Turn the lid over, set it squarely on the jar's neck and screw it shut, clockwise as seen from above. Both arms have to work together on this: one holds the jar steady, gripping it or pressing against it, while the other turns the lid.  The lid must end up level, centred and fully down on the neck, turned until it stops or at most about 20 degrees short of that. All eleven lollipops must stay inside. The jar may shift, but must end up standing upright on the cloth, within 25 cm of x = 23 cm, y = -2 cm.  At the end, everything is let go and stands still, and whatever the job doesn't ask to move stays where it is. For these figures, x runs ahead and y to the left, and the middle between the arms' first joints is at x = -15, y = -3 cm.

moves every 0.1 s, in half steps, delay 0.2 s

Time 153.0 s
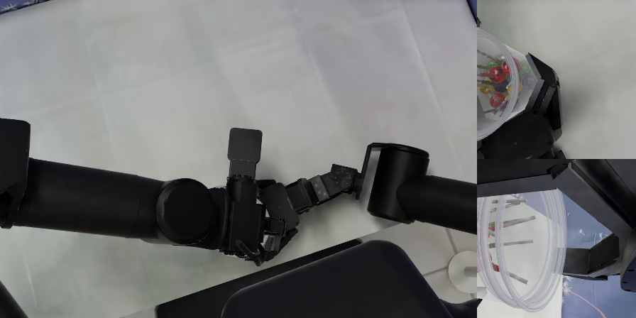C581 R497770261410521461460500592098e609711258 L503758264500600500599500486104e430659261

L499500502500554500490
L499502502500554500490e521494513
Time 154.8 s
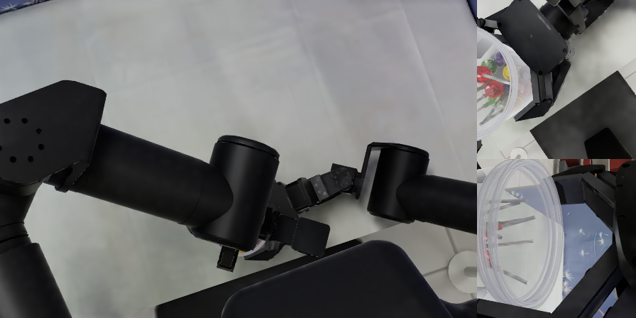C581 R497770261410521461460500592098e609711258 L503759264500600499469499405104e446650270

L500504500501554498490
L500502500502554501490e511470503
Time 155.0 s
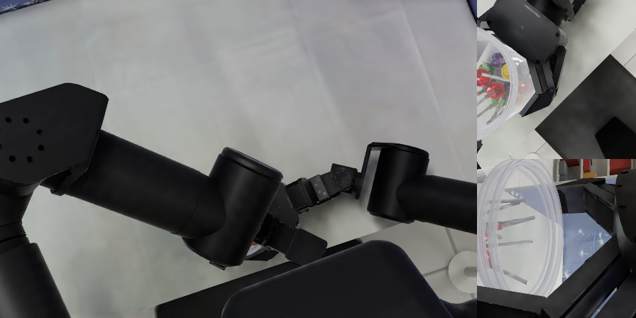C581 R497770261410521461460500592098e609711258 L503759264500600499452499412104e447647271

L500500500500500500490
L500500500500500500490
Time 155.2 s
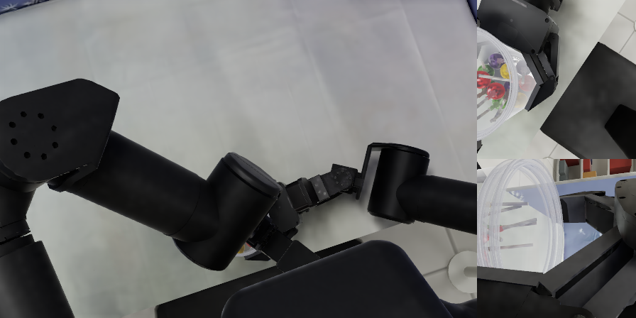C581 R497770261410521461461500592098e609711258 L503759264500600499436499423104e448643271

L504500501500514500490
L498498501502508501490
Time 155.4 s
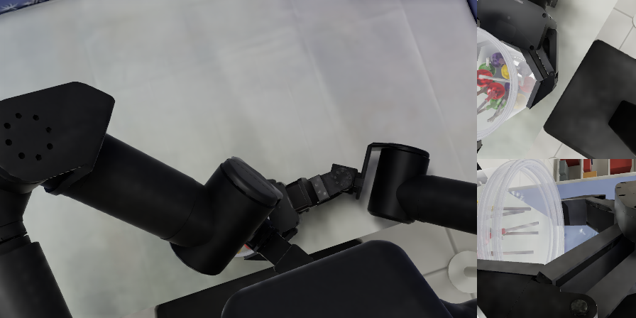C581 R497770261410521461460500592097e609711258 L503759264500600499435499424104e448644271

hold
hold
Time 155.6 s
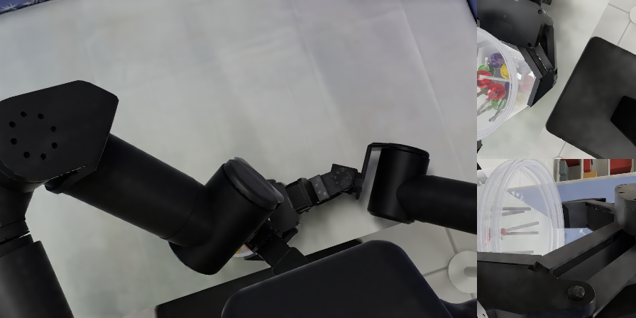C581 R497770261410521461460500592097e609711258 L503759264499600500432499427104e448643271

Le506492502
Le506492502
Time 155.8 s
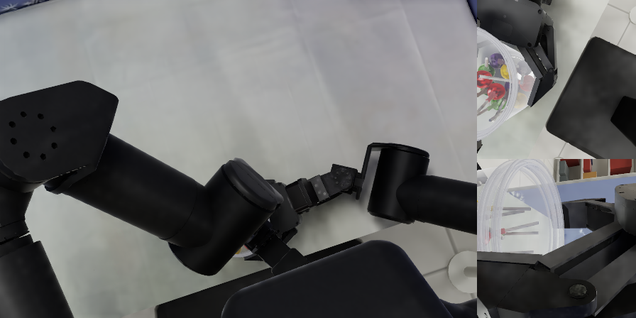C581 R497770261410521461460500592097e609711258 L503759264499600500432499427104e448643271

hold
hold
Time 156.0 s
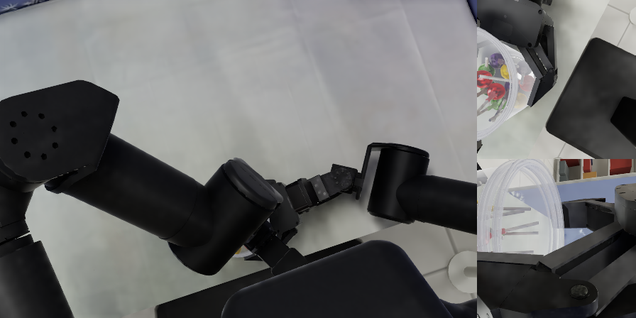C581 R497770261410521461460500592097e609711258 L503759264500600500432500427104e449643271

hold
L501500502500510500490
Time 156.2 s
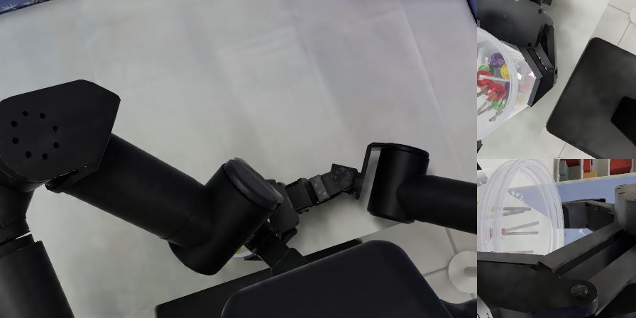C581 R497770261410521461460500592097e609711258 L503759264499600500432500427104e449642271

L501500502500518500490
L499500502500522500490e490502497
L500500500500500500490
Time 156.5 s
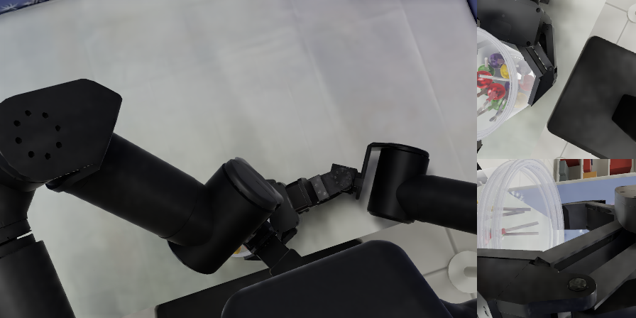C581 R497770261410521461460500592097e609711258 L503759264499600500428499430104e449641271

R502502494 L500500500500500500490
L501500502500506500490
